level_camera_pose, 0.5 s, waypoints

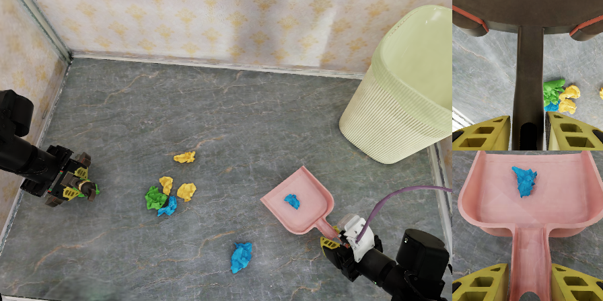R 232 674 77, -49 65 58, 78 2 63, 25. L -316 608 175, 29 96 -7, 39 -5 92, 23. Camera 757, 0 92 39, 100 0 0
R558668269451565558578502563025 L421652294529596493539495592023

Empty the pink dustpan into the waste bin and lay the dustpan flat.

R556665270447560560575501566000 L430652286533593486549496587000
